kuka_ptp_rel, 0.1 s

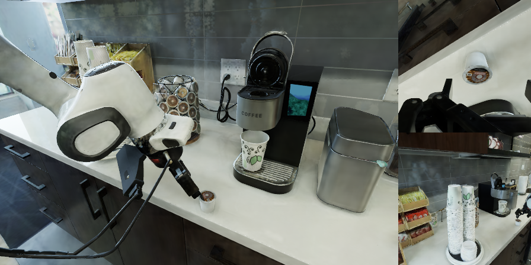R joints -17 -3 -11 -145 -4 167 4, 493 -259 103, 36 -20 -91, 49 87 0, 88. Camera 178 -533 478, 70 53 -47, 59 -81 -3

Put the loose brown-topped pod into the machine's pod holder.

PTP_REL {A1 -0.07, A2 0.39, A3 -0.09, A4 0.18, A5 0.82, A6 0.37, A7 -0.77}
